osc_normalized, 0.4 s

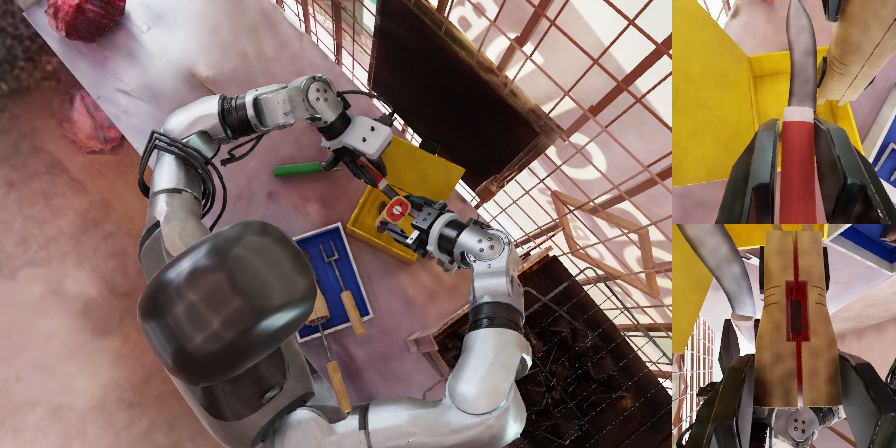R 282 23 167, -16 77 -62, -98 -20 0, 42. L 307 89 134, 15 -75 -65, -98 -22 3, 18. Camera 89 -77 867, 16 20 -97, 78 -63 0

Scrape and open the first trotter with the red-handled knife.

[-0.002, -0.001, -0.001, -0.002, 0.003, 0.001, 1.00, -0.041, -0.025, -0.025, -0.019, -0.017, -0.004, 1.00]
